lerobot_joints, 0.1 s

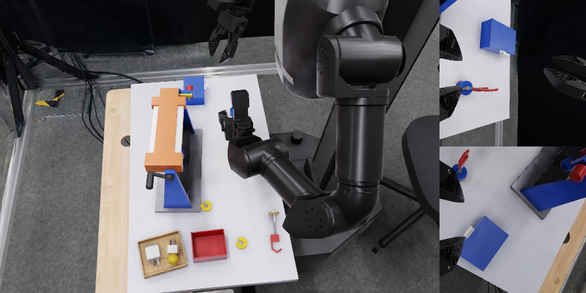R joints -7 -100 65 -141 -65 10 -22, 223 -265 192, 41 29 -86, 57 -82 0, 44. L joints -10 50 -64 -118 12 15 -22, 198 -56 156, 4 -85 -53, -100 -3 -2, 31. Camera 312 724 1192, -5 -53 -85, -99 10 0
{"right_j1.pos": -7.4, "right_j2.pos": -100.1, "right_j3.pos": 64.8, "right_j4.pos": -141.4, "right_j5.pos": -65.4, "right_j6.pos": 10.4, "right_j7.pos": -21.6, "right_grip.pos": 47, "left_j1.pos": -10.3, "left_j2.pos": 49.6, "left_j3.pos": -64.5, "left_j4.pos": -118.1, "left_j5.pos": 12.4, "left_j6.pos": 15.2, "left_j7.pos": -22.1, "left_grip.pos": 34}

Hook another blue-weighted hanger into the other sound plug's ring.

{"right_j1.pos": -7.4, "right_j2.pos": -100.1, "right_j3.pos": 64.8, "right_j4.pos": -141.4, "right_j5.pos": -65.5, "right_j6.pos": 10.4, "right_j7.pos": -21.7, "right_grip.pos": 48, "left_j1.pos": -8.8, "left_j2.pos": 40.9, "left_j3.pos": -67.9, "left_j4.pos": -108.5, "left_j5.pos": 9.1, "left_j6.pos": 11.2, "left_j7.pos": -19.9, "left_grip.pos": 34}
